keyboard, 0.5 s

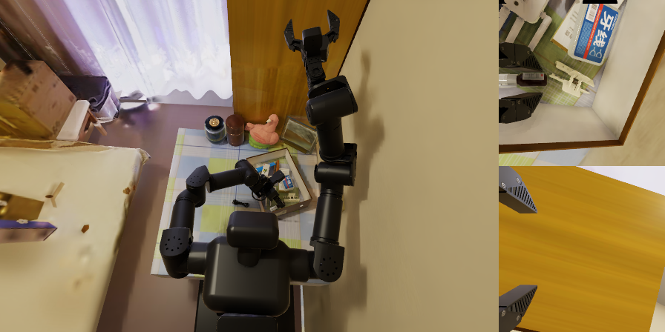R 200 536 819, -5 -13 99, 96 -27 2, 108. L 199 1393 485, 46 88 -11, 44 -34 -83, 35. Camera 1429, 2 89 45, 100 -2 0

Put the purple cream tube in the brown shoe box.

L> a8 r102 s5 i2 j1
